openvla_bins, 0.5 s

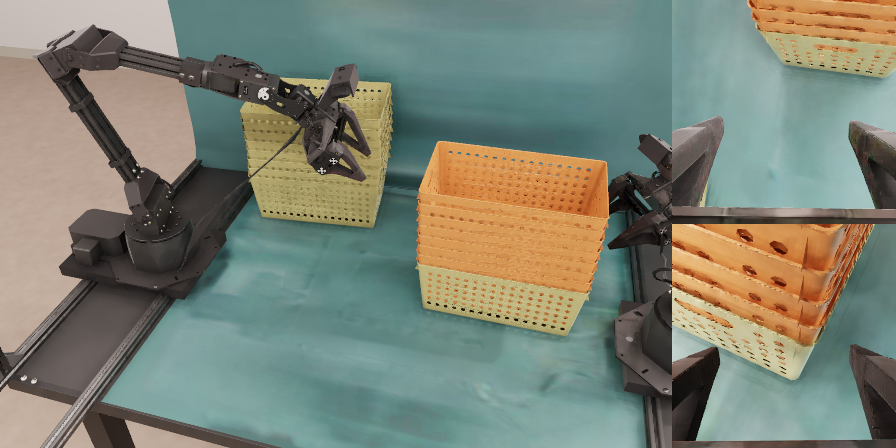R 469 10 1081, -83 52 23, -15 -59 80, 68. L 47 -109 1081, 75 54 37, -13 68 -72, 66. Camera 807, -4 -80 -60

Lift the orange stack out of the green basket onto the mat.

128 128 128 128 128 128 251 151 167 134 111 166 95 249
